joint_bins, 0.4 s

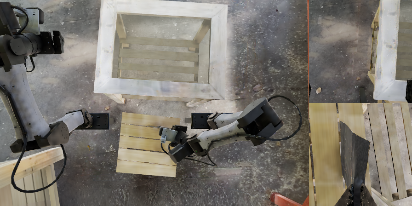R joints 124 77 24 -24 29 40, -43 -94 1, 30 42 -85, 95 -22 23, 8. L joints 12 77 99 -84 6 10, 276 352 315, 48 1 -88, 1 -100 0, 94. Camera 6 9 941, 9 -3 -100, 0 -100 3

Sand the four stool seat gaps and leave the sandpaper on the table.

128 120 133 114 128 127 0 128 128 128 128 128 128 255
